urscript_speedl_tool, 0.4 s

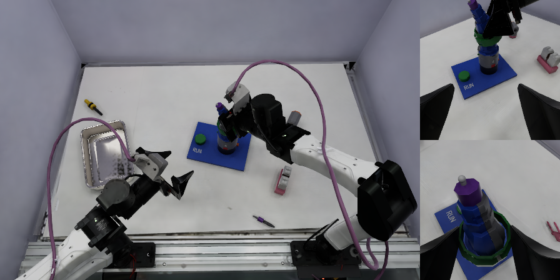R 63 777 519, -62 42 67, 70 -10 71, 66. L -82 746 353, 67 -1 75, 75 -1 -67, 86. Camera 969, 0 87 50, 100 -1 0

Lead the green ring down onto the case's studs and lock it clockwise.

speedl(in_tool([-0.042, 0.000, 0.004, 0.02, 0.20, 0.12]), a=5) # right
rq_move(182) # right
speedl(in_tool([0.000, 0.000, 0.000, 0.00, 0.00, 0.00]), a=5) # left
rq_move(1) # left
